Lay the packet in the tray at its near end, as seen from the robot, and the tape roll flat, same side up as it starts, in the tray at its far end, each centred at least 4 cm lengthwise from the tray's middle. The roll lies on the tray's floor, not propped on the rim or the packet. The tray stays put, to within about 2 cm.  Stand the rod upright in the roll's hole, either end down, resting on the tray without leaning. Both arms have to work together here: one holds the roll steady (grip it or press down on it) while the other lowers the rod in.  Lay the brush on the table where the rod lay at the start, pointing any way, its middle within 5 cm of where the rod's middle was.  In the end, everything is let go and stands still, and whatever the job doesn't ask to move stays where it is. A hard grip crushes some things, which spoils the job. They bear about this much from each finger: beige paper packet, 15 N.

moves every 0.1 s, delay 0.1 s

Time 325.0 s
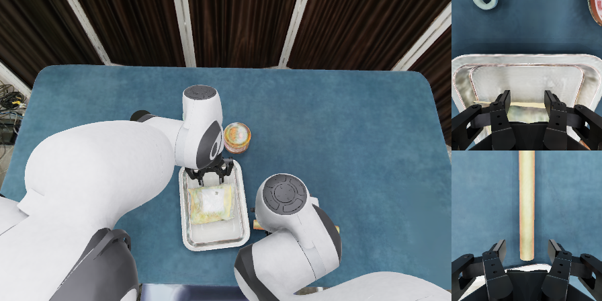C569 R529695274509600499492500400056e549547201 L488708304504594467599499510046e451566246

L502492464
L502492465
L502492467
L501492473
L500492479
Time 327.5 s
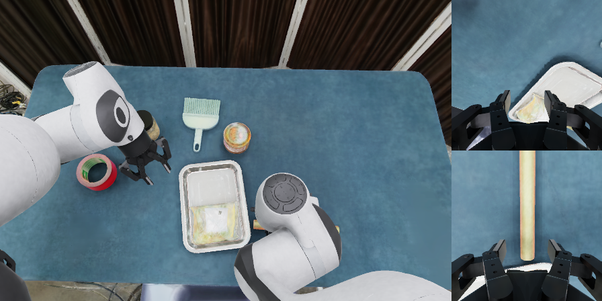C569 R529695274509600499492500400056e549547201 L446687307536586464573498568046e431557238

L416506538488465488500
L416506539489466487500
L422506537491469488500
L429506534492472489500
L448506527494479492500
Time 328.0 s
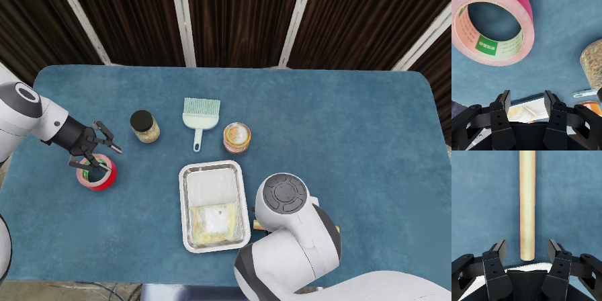C569 R529695274509600499492500400056e549547201 L418687317560576477539497592046e420564247

L465505522495485493500
L483504515496492496500
L494502511496497497500
L498501508497499498500
L499501506497500498500
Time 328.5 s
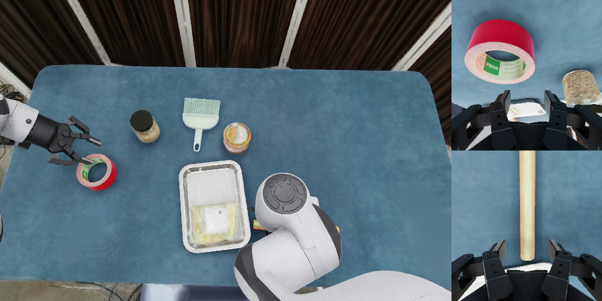C569 R529695274509600499492500400056e549547201 L406688322568572486522498597046e413569251

L498502505497500499500
L498502504497501499500
L498503504
L497503503
L497503501
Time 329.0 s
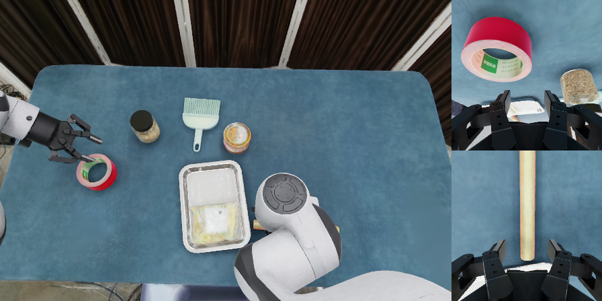C569 R529695274509600499492500400056e549547201 L407688324569571484522499597046e413570252

L497501499
L498499498
L499498498
L500498498
L500498498
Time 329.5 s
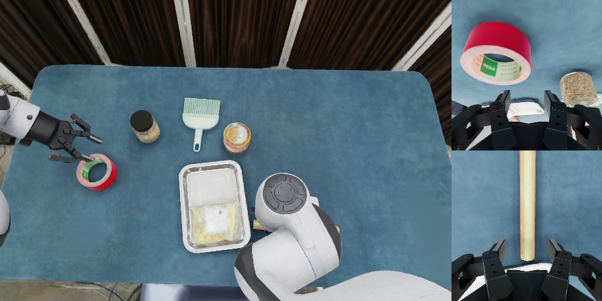C569 R529695274509600499492500400056e549547201 L406689324569571484523500597046e412571254

L501498498
L501498498
L501498498
L501498498
L501498498
R502501500 L501499498
R503502500 L501501498
R508507500 L501507499
R513512500 L502513500
R513520500 L502523500
R511528499 L502532501
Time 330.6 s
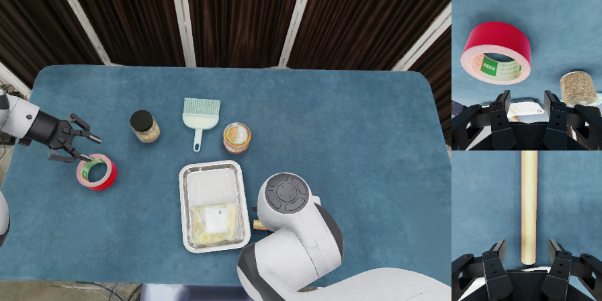C569 R531696275510600500493500400056e549548204 L406689324569571483523500597046e412572254

R507533498 L501541501
R502535497 L500545503
R499531497500503502500 L500542504
R498526499500503502500 L500536506503499499500
R498517502500503501460 L499526509503499498460
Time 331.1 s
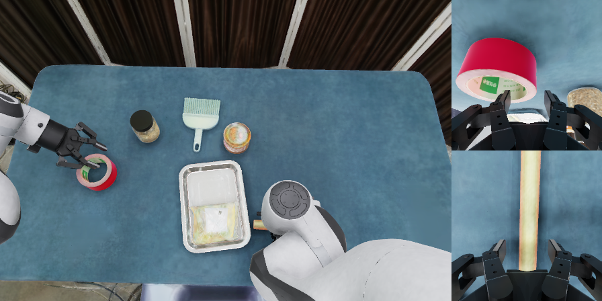C569 R533707273509600499495500400056e549550214 L407701322568571481524504597046e412576257

R498510504500503501460 L499518510504498498460
R498504505501503500460 L498512511504498498460
R497501504501503500460 L498509512504498499472
R497501501501503500475 L498509510504499499482
R497501500501503501475 L499508510504499498482
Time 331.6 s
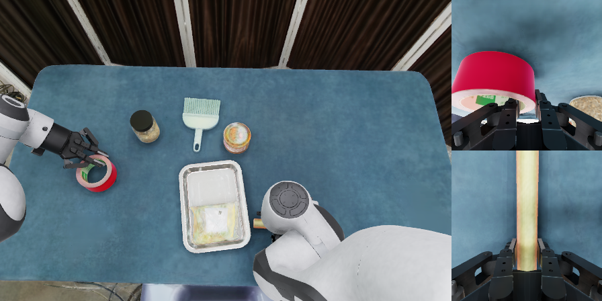C569 R534709274509600499494499400025e550552218 L407703322568571481524503597018e412578259

R497501500501503501475 L499508510503499498482
R497501500 L499508509503498499490
R498497500 L499502507
R498493499 L499495505
R498478500 L500477502
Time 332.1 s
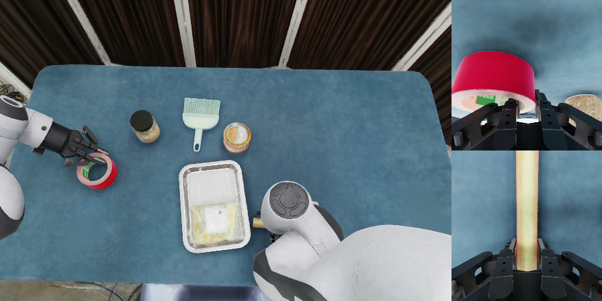C569 R533709275509600499492500400025e549552218 L406703324569571484523500597018e411578259

R497463500 L500459501
R496441503500499502490 L509446498
R496421506501498503490 L517437494498498499490
R492407510502497510490 L537447487497496500490
R487401511503496517490 L556461480497494500490
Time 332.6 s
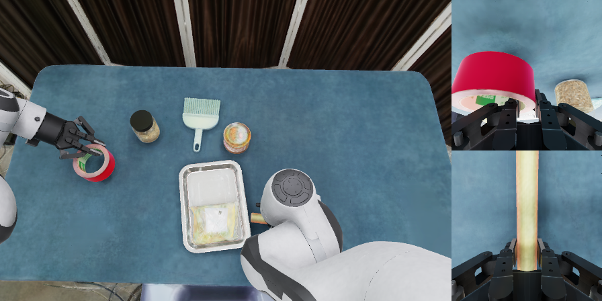C569 R531695278504600498489498401025e550549205 L408691328570571487521497598018e413573255

R481401511504495528490 L579477474496492500490
R477404512504495535490 L594487471497489501490
R475408512504495541490 L601491469497488501490
R472411513504494544490 L601490467497487501490
R470420514504494545490 L598488466497487501490
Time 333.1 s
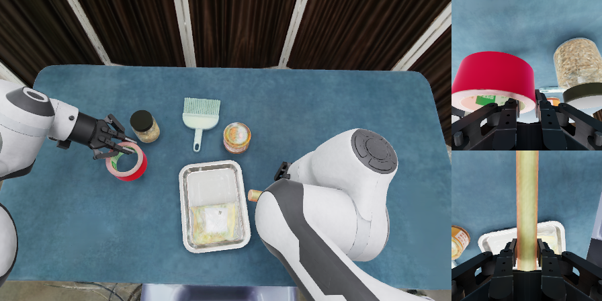C569 R526666285470595501491498400025e556546184 L436688326571570493512498599018e422564247

R467428516505494546490 L594487467498487501490
R466445517505494546490 L590487468498487501490
R465459518505494546490 L588487469498487501490
R466475521504494546490 L577491471498489502490
R467486525504494545490 L566495473498490502490
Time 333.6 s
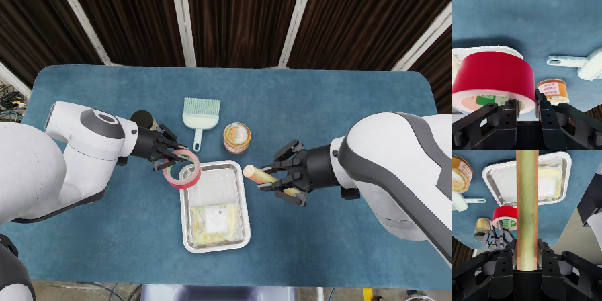C569 R516644291420560502495497400025e562547188 L476688319572570505495498600018e433557238

R470492528504495543490 L544505478498493501490
R472494531505496540490 L526513482498495501490
R477493528506497533490 L509518486498497501490
R480491525507497527490 L500521490
R486487519507498519490 L497517492
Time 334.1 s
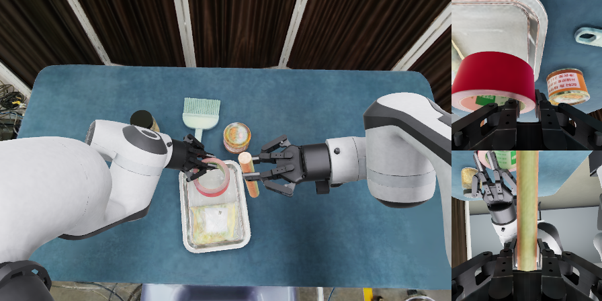C569 R508645297403523499500493400025e557549209 L489692315570570508489500599018e439557237

R490481515507500514490 L498510494
R494477512508501510490 L499503496
R496474509508502509490 L500497499
R496474507509502508490 L501495499
R496475506508502508490 L501495499
